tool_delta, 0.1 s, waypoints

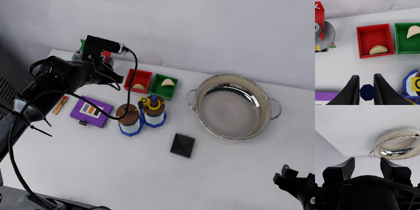R 353 584 121, 25 73 63, -94 1 35, 54. L -146 541 408, 20 77 61, 95 1 -32, 12. Camera 796, 0 88 48, 100 0 0

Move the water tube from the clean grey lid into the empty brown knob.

R500501500500500501501 L464553485497500503488
